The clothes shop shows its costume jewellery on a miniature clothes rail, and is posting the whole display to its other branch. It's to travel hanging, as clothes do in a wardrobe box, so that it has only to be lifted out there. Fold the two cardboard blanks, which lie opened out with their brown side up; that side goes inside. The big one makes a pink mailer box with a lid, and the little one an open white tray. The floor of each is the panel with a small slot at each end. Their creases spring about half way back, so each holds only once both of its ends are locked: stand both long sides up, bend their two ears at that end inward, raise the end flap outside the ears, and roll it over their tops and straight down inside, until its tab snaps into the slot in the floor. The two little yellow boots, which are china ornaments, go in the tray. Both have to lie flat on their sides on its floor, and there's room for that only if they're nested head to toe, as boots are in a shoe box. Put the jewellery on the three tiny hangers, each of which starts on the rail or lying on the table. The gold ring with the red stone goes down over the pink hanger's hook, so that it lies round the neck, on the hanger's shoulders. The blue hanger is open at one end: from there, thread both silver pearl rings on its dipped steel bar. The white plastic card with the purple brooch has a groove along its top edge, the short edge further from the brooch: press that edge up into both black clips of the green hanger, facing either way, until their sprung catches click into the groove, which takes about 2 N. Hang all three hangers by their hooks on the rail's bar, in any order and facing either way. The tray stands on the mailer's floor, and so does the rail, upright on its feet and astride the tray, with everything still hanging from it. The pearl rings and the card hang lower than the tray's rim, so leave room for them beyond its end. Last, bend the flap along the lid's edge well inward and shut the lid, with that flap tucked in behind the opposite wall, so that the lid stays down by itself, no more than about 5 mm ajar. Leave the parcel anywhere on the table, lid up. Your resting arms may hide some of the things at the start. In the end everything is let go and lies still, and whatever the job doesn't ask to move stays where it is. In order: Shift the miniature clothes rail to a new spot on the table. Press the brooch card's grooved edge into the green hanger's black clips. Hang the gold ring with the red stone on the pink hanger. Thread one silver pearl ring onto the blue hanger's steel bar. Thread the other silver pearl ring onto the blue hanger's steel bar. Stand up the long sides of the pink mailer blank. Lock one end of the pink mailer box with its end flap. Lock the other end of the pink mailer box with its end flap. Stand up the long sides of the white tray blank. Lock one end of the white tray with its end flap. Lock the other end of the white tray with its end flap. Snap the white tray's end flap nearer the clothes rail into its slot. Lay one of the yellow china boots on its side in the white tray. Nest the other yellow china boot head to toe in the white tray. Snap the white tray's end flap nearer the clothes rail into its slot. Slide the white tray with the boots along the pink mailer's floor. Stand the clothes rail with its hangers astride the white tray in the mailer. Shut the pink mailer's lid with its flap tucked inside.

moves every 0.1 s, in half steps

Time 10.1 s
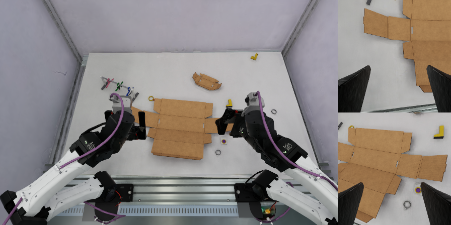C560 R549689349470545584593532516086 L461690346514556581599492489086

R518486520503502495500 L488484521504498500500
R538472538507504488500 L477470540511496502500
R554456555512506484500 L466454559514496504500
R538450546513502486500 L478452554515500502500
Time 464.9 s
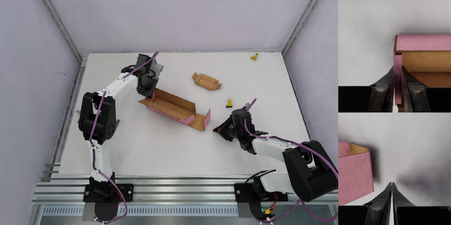C560 R545735361467568565567566465000 L471726402521589540589500455009

R497486517512504507500 L510502487493504496492
R497486517510504506500 L510502487493504496492
R495486516510502503500 L510502487493504496492
R496486514508502502500 L510502487493504496492
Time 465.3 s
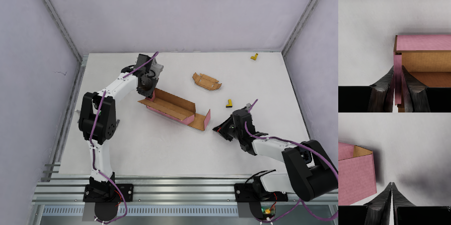C560 R545734362466566568564568466000 L471726402521589540589500455009

R497490510 L510502487493504496492
R500494504 L510502487493504496492
L510502487493504496492
L510502487493504496492
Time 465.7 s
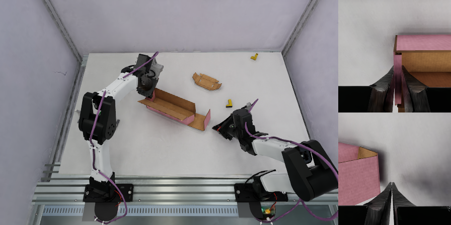C560 R544733363466564569564570467000 L471726402521589540589500455009

L510502487493504496492
R493516505501500503500 L510502487493504496492
R484530507501498505500 L510502487493504496492
R470530515502498508500 L510502487493504496492
R458522517504498509500 L510502487493504496492
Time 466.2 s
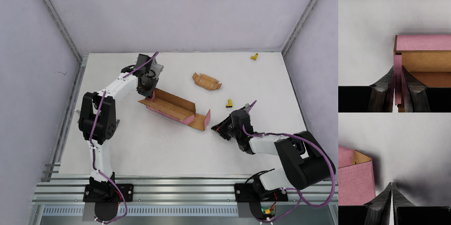C560 R543737365465563569562571466000 L471726402521589540589500455009

R448500521506496510500 L510502487493504496492
R447500520502496508500 L510502487493504496492
R459488518496498502500 L510502487493504496492
R469478517 L510502487493504496492
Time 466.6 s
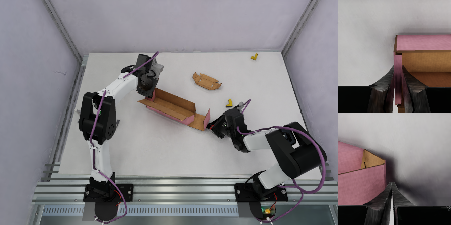C560 R536737368461560569560574469000 L471726402521589540589500455008

R481478509 L510502487493504496492
R483474509496500495500 L510502487493504496492
R484470507 L510502487495504497492
R483470509499500495500 L510502487494504499492
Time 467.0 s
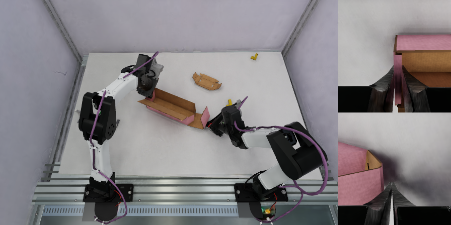C560 R535736369462563568561572467000 L471726402521589540589500455008

R483470509500500496514 L513502486496504500492
R484472507500500496506 L513502486
R484474507499500497505 L510502487
R483472509 L507504488496502502492
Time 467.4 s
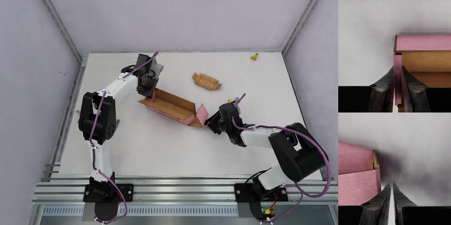C560 R533733370463564567563570467003 L471726402521589540589500455008

R483474509 L508504486
R486478508501500498505 L507504488
R487480506502500501505 L507504488
R490482506 L507504488
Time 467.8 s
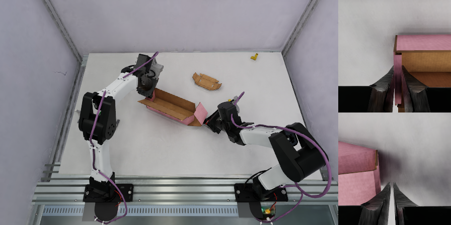C560 R532733370464565567563570466003 L471726402521589540589500455008

R491482504 L507504488
R491484504 L507504488
R491484504 L507504488
R491484504 L507504488
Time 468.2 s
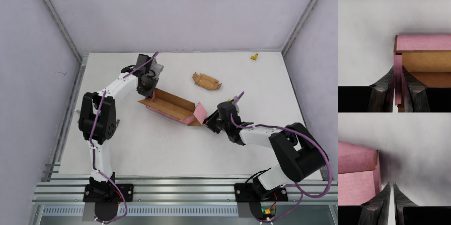C560 R532732370464565567563570466003 L471726402521589540589500455008

R494486503 L507504488
R496490502 L507504488
R499494502 L507504488
L507504488
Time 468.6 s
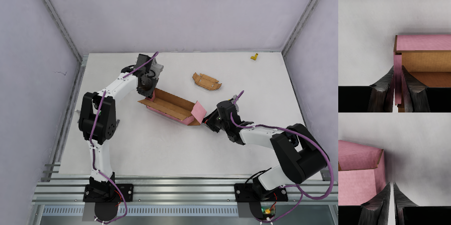C560 R531730371463564567563571467003 L471726402521589540589500455008

L507504488
L507504488
R495500504 L507504488
R489498507 L507504488
R482498510 L507504488
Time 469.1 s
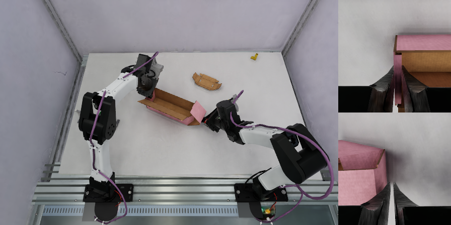C560 R530730371463564568562571467004 L471726402521589540589500455008

R481500509 L507504488
R482504510 L507504488
R483508509 L507504488
R481508509 L507504488
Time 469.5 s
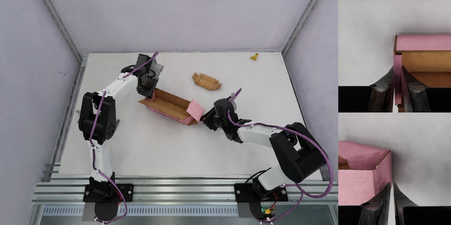C560 R528729372464564568563571468004 L471726402521589540589500455008

R482508508 L507504488
R487508506 L507504488
R492512502 L507504488
R495514501 L507504488
